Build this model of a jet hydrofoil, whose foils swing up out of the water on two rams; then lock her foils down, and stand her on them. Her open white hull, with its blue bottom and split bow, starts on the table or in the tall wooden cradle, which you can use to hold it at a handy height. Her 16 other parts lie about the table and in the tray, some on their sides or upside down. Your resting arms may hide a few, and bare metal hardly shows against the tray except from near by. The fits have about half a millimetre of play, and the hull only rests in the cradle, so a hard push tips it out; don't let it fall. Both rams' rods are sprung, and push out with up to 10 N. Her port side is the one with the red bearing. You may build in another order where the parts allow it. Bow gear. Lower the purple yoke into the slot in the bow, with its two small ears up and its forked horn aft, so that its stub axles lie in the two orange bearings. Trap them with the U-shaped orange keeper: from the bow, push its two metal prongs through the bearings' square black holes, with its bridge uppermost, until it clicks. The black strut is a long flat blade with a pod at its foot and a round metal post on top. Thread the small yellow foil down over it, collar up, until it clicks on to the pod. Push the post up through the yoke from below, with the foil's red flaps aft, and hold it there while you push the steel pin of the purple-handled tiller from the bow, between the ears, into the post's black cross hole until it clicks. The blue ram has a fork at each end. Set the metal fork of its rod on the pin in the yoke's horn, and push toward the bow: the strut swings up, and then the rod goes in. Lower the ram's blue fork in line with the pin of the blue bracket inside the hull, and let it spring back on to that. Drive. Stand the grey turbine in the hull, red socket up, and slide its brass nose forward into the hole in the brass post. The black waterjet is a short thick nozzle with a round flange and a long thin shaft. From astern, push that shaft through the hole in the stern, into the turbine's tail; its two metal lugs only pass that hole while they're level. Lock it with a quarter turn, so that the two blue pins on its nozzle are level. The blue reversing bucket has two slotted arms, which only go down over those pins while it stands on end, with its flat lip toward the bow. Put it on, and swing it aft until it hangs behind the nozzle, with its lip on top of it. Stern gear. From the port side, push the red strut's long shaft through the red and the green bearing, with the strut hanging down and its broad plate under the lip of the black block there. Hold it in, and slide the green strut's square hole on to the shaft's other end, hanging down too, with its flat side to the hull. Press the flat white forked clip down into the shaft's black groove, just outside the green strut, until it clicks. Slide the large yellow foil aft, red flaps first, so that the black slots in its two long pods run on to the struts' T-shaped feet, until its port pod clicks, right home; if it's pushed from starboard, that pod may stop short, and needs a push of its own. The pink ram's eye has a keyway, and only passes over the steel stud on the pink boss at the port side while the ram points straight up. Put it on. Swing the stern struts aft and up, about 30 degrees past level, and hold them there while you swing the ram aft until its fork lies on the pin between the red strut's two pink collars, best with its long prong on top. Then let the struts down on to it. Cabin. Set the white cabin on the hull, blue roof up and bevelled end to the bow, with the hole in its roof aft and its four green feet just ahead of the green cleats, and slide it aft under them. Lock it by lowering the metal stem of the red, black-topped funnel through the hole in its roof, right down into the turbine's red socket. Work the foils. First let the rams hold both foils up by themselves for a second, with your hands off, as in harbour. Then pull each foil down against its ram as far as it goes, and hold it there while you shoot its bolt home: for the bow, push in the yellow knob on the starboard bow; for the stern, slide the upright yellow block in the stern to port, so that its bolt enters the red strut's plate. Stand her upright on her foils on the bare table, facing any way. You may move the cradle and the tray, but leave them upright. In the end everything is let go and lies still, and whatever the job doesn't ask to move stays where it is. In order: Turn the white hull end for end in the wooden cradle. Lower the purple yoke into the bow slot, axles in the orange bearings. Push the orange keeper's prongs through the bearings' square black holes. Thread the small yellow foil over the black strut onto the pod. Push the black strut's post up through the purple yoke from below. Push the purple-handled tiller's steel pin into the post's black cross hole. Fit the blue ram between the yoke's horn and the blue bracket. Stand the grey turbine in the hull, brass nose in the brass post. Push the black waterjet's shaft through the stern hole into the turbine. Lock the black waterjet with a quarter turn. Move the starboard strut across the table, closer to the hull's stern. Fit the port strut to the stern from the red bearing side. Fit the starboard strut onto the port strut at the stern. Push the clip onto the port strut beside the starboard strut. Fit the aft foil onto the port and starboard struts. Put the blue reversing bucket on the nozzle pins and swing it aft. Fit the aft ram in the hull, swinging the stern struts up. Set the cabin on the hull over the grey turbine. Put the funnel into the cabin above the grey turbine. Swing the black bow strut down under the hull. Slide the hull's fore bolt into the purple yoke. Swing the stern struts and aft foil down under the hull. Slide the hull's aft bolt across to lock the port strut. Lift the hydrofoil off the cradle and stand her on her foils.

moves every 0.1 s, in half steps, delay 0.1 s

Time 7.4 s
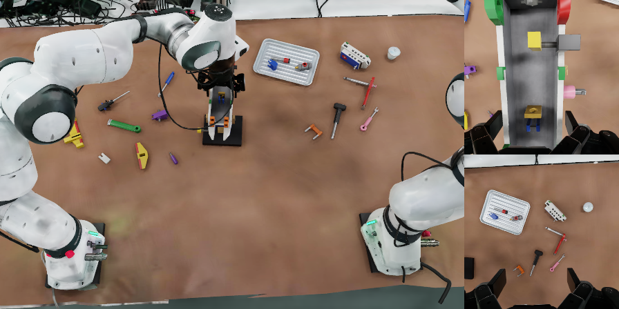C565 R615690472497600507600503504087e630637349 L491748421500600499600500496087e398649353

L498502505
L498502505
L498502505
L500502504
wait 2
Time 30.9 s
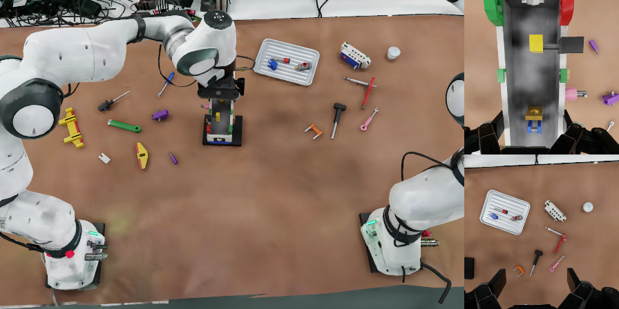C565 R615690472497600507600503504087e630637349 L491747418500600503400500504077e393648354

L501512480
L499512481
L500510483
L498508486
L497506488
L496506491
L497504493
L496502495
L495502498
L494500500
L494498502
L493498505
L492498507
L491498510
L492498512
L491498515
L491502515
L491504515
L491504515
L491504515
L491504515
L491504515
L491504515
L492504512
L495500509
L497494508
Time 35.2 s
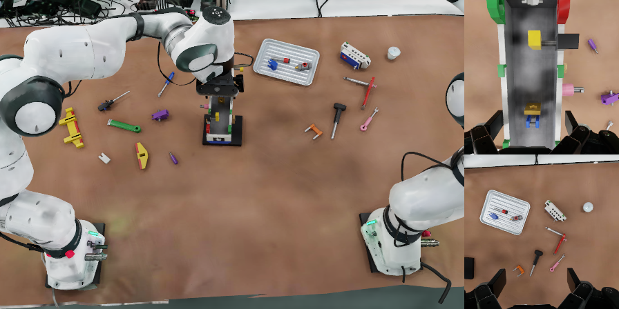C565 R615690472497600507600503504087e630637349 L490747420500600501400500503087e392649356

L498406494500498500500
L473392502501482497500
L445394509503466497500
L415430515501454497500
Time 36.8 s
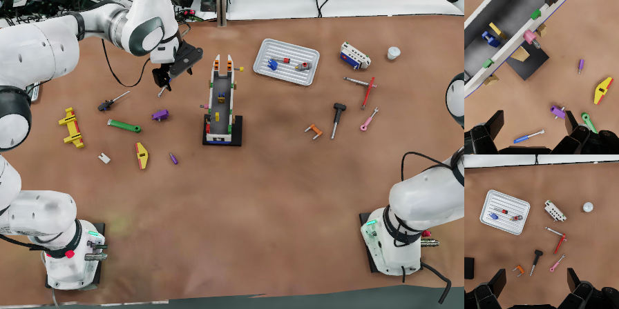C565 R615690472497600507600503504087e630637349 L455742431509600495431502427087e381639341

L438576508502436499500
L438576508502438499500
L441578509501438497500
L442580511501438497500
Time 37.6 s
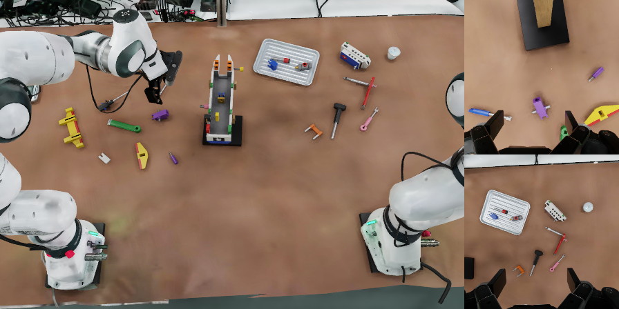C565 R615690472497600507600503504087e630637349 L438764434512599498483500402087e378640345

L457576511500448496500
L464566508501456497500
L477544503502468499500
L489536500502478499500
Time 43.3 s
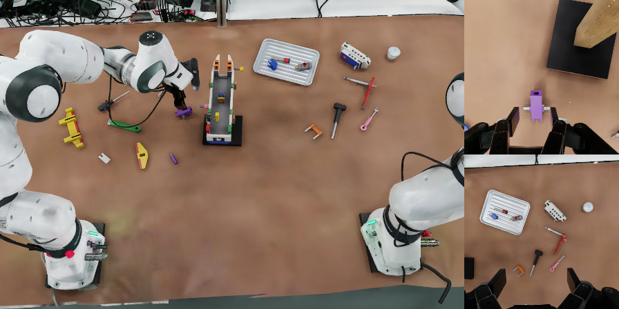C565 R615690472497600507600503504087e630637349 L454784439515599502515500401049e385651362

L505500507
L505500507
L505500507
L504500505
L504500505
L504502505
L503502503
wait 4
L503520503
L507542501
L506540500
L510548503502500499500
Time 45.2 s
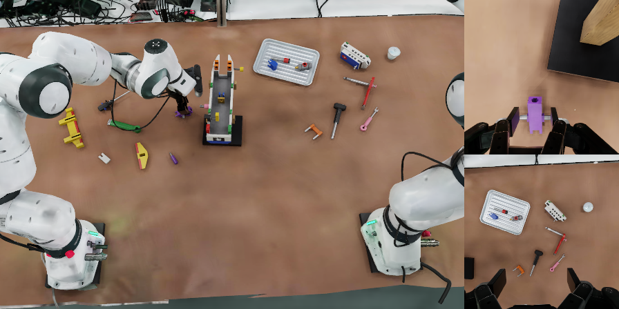C565 R615690472497600507600503504087e630637349 L455794439514599502515500401049e387656367

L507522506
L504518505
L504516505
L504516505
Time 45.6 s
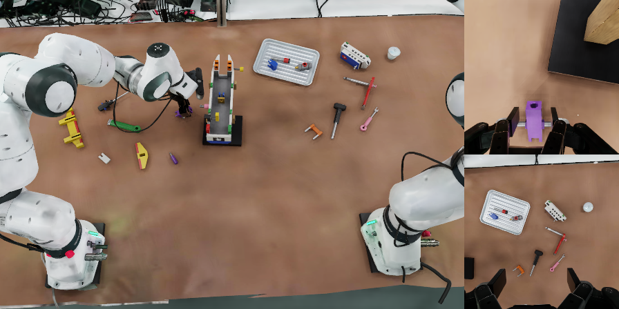C565 R615690472497600507600503504087e630637349 L456798440514599502515500401049e388659369

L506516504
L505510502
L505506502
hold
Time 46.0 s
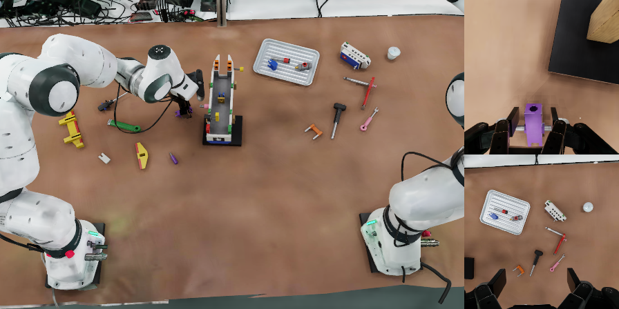C565 R615690472497600507600503504087e630637349 L456800440514599502515500401049e389660370

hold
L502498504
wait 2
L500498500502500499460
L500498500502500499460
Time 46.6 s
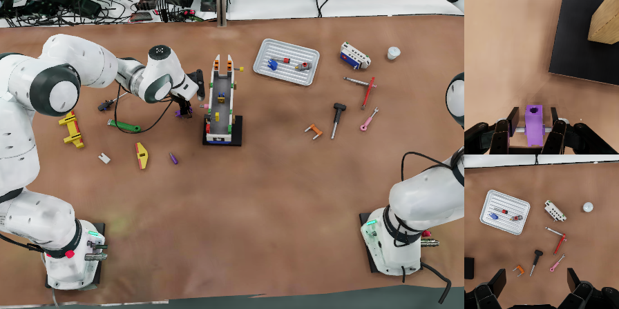C565 R615690472497600507600503504087e630637349 L456800440514599503515500401049e389660370

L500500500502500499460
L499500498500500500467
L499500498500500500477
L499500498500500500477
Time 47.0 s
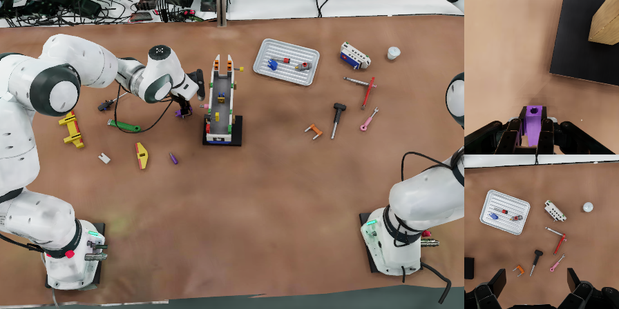C565 R615690472497600507600503504087e630637349 L457800440515599503515501401023e389660370

L499500498500500500477
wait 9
R500476500504488490460 L499492498
R503454501508474482460 L499486498
R499434498512464471460 L499468498
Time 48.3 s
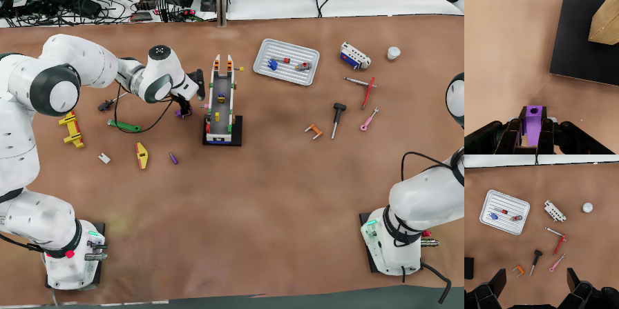C565 R615689472498600508600502506079e630637348 L457800440514599503515501401023e389660370

R497424493512458467464 L497452499
R493434483511460469479 L497422497497498499490
R491446478510464472488 L497398493
R493460473509468475500 L495382489493494499490
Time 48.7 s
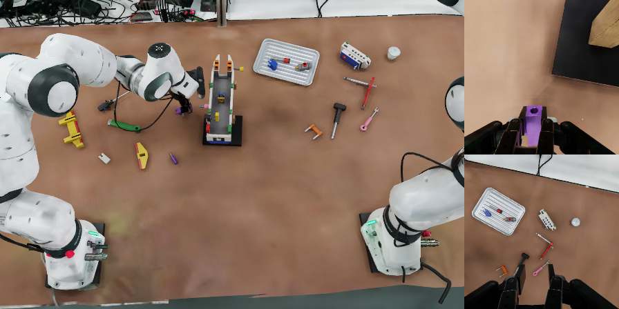C565 R614680473510598516596487524036e629636347 L457796442515599504515502401023e389658368

R499476477505476481500 L492402486493494499490
R491486467506474478500 L491404484486486497490
R486492460507470475500 L492406481477476496490
R483496459508470477500 L494418481477476496490
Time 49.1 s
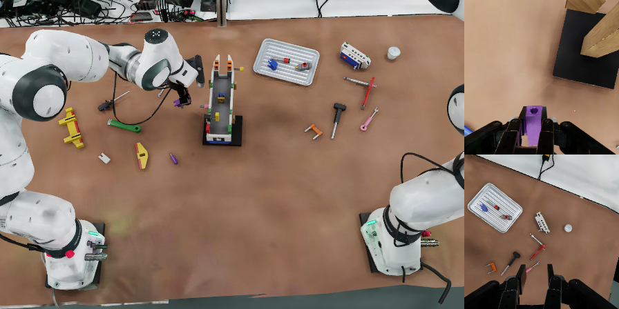C565 R612675471517596521591477535035e628635343 L457783442515599503519500402023e386653363

R473498450511466474500 L499408487472472496490
R470500441514460471500 L502400488469466493490
R478502451512468476500 L504420490475474493490
R475502443512466476500 L505412491473472492490
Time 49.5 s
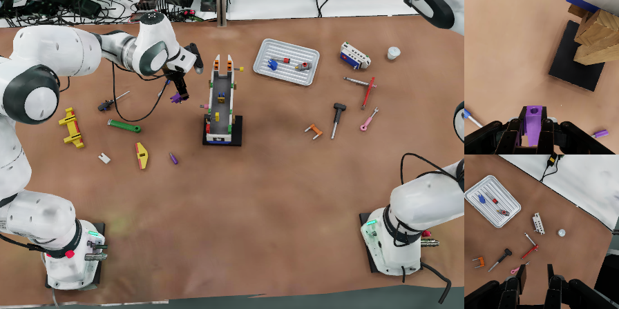C565 R607674466524593528581465546035e628634336 L456772441515599494534489407023e384650360

R475502443513464473500 L505406487471468492490
R484502455510470477500 L507422486475474493490
R478504451511466474500 L508412488473472492490
R474502446514462471500 L509404485470468491490
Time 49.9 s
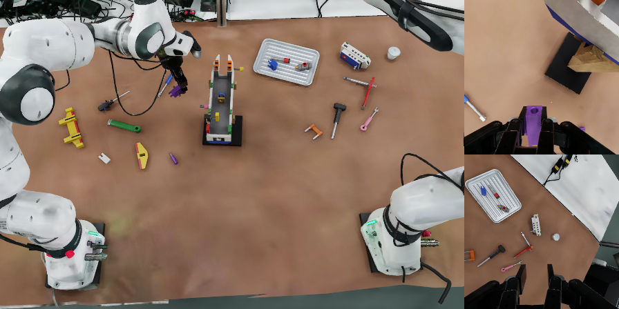C565 R601674460529589536570455555035e629633327 L455762441518597486547479414023e383648358

R481502458512470478500 L509420485475474491490
R475502450512468476500 L509410490475472491490
R474500446513464473500 L510402487470468491490
R483498457512468478500 L511418485475476491490
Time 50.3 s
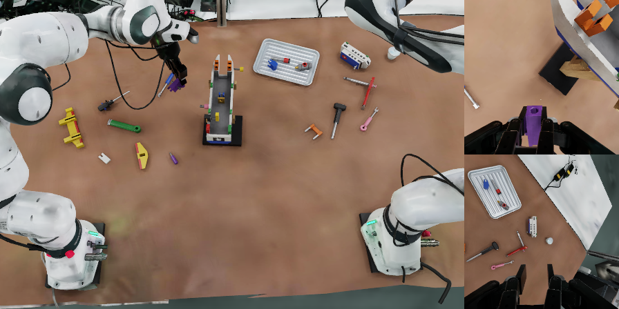C565 R596674454533583544556445562035e631633319 L456752441522595479560470426023e382648358

R478500451514466475500 L508408488474474489490
R474498448515462472500 L510400487471470488490
R483498457512470476500 L508416488475476491490
R478498451511466474500 L507408491474472489490
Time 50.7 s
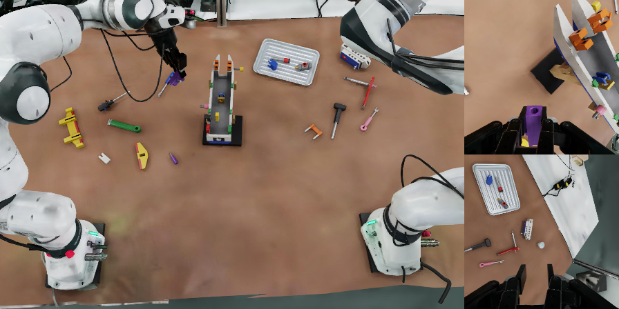C565 R591674449535577554539436566035e633634312 L456742440527592472569461439023e381648358

R474498448512462471500 L509400490471468488490
R481498458511470478500 L508416488477476490490
R476498452512466476500 L506406489474474489490
R473496449515462472500 L510398487471470488490
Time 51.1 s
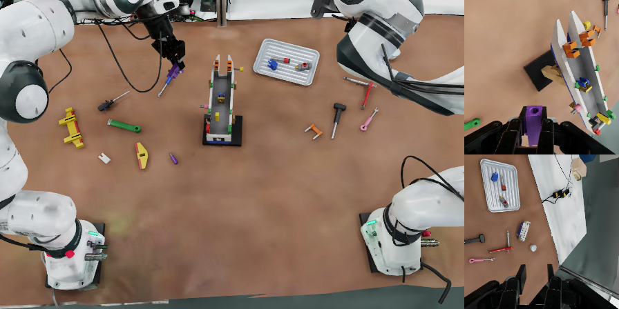C565 R586674443535571562522430568035e635635306 L456732440534588467577454455023e380647358

R466496443517456467500 L515394479467464488490
R460498434518454465500 L517394474465462488490
R461498430518454465500 L526408457465460488490
R462496429518454465500 L534420445465460488490
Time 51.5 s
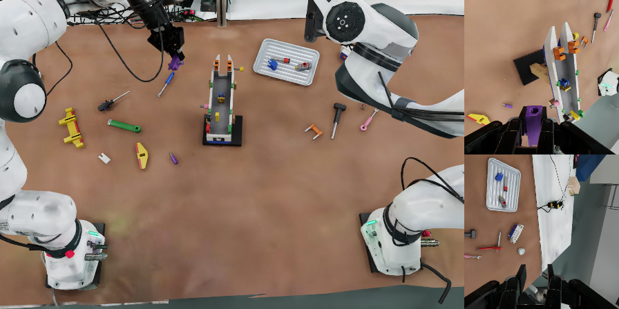C565 R578674436531561572499424565035e638637299 L458720439543582463582447478023e379647357

R464494433516454465500 L541442427465460488490
R465494434516452465500 L545458410465460488490
R463494435518452465500 L548472401466458490490
R463496435518454465500 L550480400468456491490
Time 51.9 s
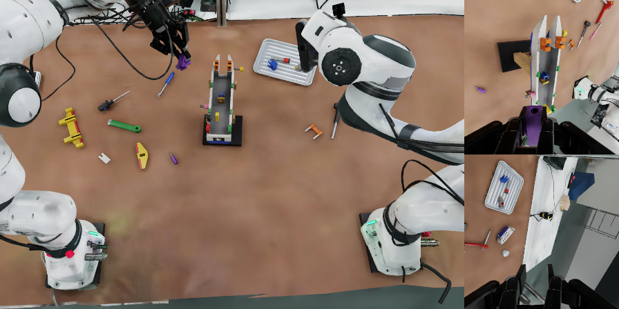C565 R570674428523552582473422556035e643640292 L465713431554574459582443506023e378644353

R478498451513466473500 L534484424480468493490
R478498451513466473500 L536484423480468493490
R473494450515464472500 L541482421477464492490
R480494461512470478500 L535482438484472492490
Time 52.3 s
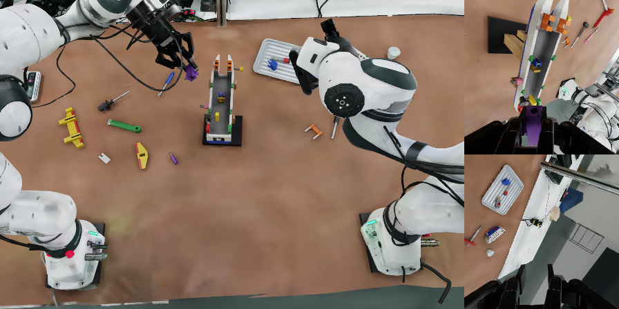C565 R564674421514544589453424545035e648643287 L471713420562567459578445528023e378639343

R477496453514468475500 L539484430482470492490
R473494449515464472500 L544482424480464493490
R480494456512470478500 L536482440484470493490
R478494451514468475500 L539486430483468494490
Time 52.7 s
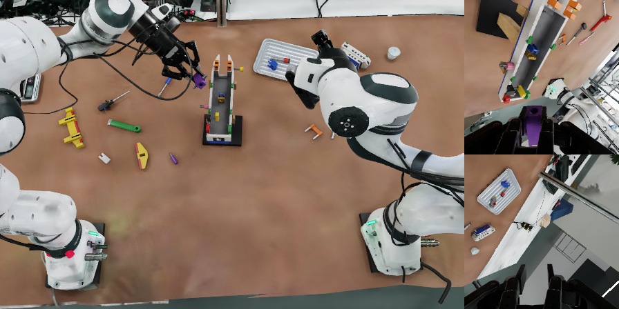C565 R558674415505539592439428534035e652645285 L477713411569562462572447545023e378636335

R474494446515464472500 L541484425478464494490
R480494456512470478500 L532484441483472494490
R476496452514468477500 L536486434483468494490
R473494449515464472500 L540484430480464493490
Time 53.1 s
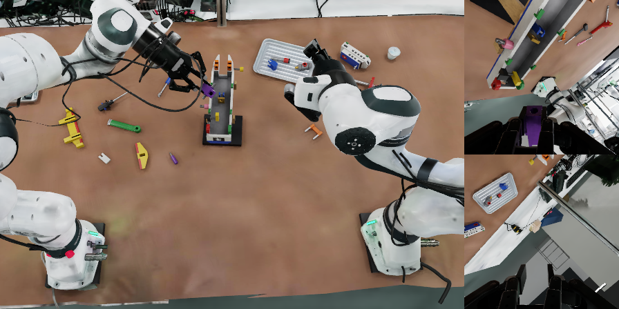C565 R553674409496534594427435521035e657647284 L483712402575557466564453561023e379634326

R481496458512470478500 L533484443484470493490
R479496453514468477500 L533488433483468494490
R473494449515464474500 L536486429478464494490
R481496458512470478500 L529486445484470493490
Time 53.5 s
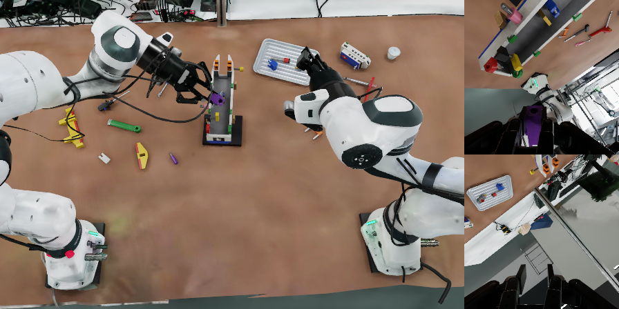C565 R548674403486530594418443506035e660649283 L489712394580552472553459574023e379633317

R479496453512466478500 L531488438483468496490
R473494450513462473500 L536486434481464495490
R466496443516456470500 L526486448485470495490
R464496437517454467500 L514488464492480497490
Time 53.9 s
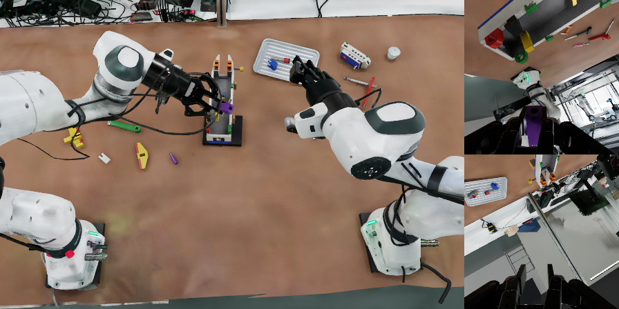C565 R541673397474528593412453490035e664650284 L495712385585549479540468586023e379633308

R462498433517454467500 L500486485498490496490
R462498433517454467500 L496484500500492496490
R462496433517454467500 L498484505500494496490
R461498436517454467500 L500486504500494494490
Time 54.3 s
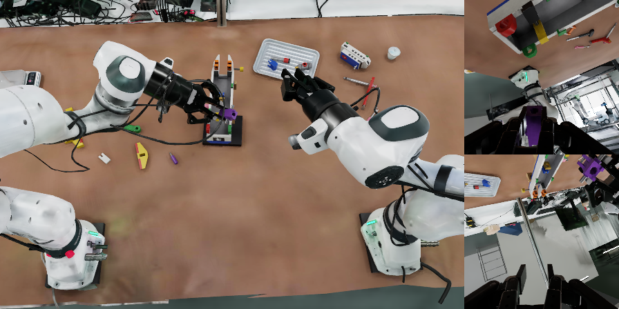C565 R534673388459527587410469468035e668651287 L496712382585549481537470588023e378633303

R461498436517454467500 L499486503501496493490
R459500437517454467500 L499486503502496495490
R457502438517454467500 L499486503502496495490
R453504437517452467500 L500484504502496495490
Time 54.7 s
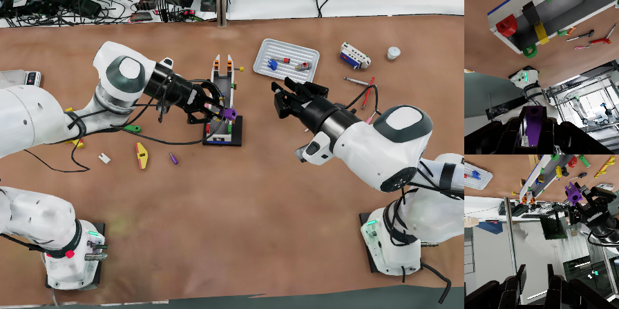C565 R527672379446529579416487447035e672650292 L496712382585549481536471588023e378633303

R455514443516452465500 L500484504502496495490
R454524450514452466500 L500484504502496495490
R460540460514452464500 L500484504502496495490
R465552467514452464500 L500484504502496495490
